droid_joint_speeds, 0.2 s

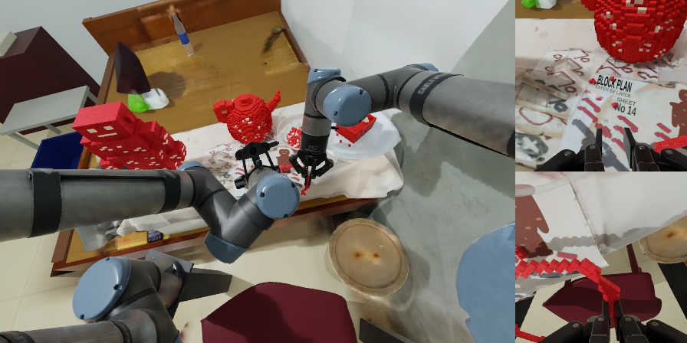R joints 118 -54 82 -89 -78 23, 408 29 48, -51 -3 -86, 3 -100 1, 8. L joints -121 -98 -137 -23 127 -62, 383 197 82, 47 41 -78, 58 -81 -8, 26. Camera 121 27 654, 42 25 -88, 27 -95 -14

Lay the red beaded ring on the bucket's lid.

[0.04, -0.05, 0.10, -0.01, -0.19, -0.33, 1.00, 0.03, 0.00, 0.02, -0.07, 0.01, -0.11, 0.71]
